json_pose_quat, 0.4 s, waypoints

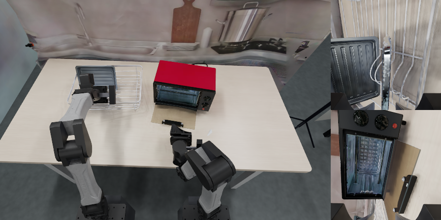R 373 -83 78, 98 -12 -18, -19 -13 -97, 37. L 544 347 127, 66 3 -75, -75 -3 -66, 36. Camera -80 -25 892, 57 -2 -82, 1 -100 3
{"right": {"position": [0.373, -0.083, 0.078], "rotation": [0.389, -0.551, 0.535, -0.509], "gripper": 0.037}, "left": {"position": [0.544, 0.347, 0.127], "rotation": [0.254, -0.674, 0.649, -0.243], "gripper": 0.036}}

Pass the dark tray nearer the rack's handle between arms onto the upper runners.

{"left": {"position": [0.564, 0.349, 0.136], "rotation": [0.277, -0.667, 0.641, -0.261], "gripper": 0.026}}
